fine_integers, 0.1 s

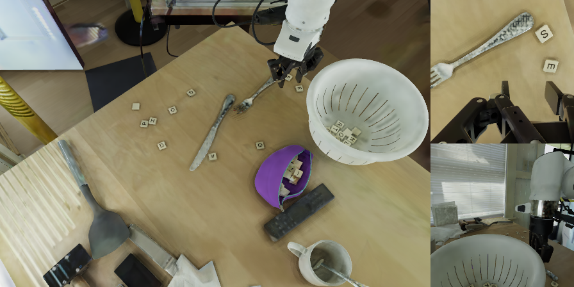R 467 117 68, 1 5 -100, -27 96 5, 46. Camera 975 -79 721, -44 0 -90, 0 100 0
46672,11673,6805,-4249,30995,746,4643

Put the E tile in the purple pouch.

45020,14305,4874,-2624,31296,184,4568
